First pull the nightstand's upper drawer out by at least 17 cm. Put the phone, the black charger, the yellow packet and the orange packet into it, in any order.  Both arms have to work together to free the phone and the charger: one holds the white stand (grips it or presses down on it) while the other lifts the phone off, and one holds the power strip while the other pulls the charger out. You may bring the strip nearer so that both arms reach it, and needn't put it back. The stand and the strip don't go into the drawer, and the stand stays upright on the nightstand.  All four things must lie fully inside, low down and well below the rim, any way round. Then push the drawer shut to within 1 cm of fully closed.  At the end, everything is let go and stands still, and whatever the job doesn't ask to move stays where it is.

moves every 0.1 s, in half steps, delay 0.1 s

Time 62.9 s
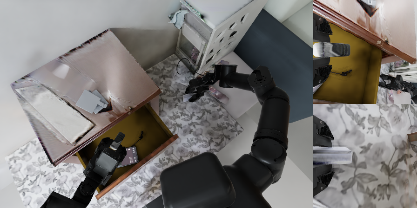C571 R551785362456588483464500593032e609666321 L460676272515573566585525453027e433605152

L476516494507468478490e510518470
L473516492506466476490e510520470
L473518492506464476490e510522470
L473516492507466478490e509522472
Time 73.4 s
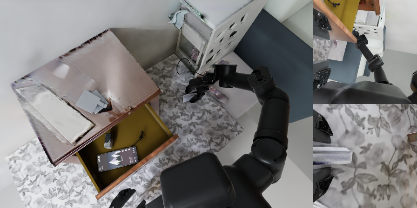C571 R551784361455588483465501594047e610664320 L484677227568514572573483434040e499668119

R551396506482554517500e592416475
R540418488483544515500e579434470
R514468478489518507500e536472483
R496492489
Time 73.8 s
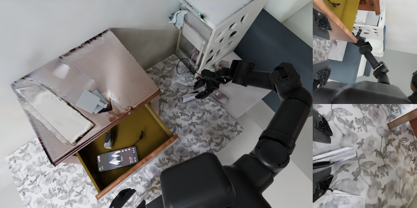C571 R559768362444582489494509599047e623653317 L484677227568514572573483434040e499668119

hold
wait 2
R500498503502502501500e501498498
R502494520503512502500e504494498
R508488545506524502500e507488498
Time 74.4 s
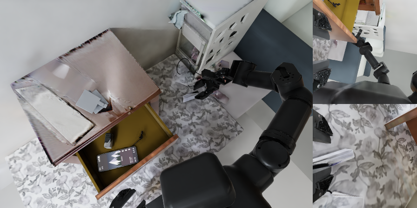C571 R558767363442581491497509600047e624652316 L484677227568514572573483434040e499668119

R520482566506536502500e508484496
R533478579508546503500e511480496
R551480588509554502500e515478494
R569482587508560499500e517478491
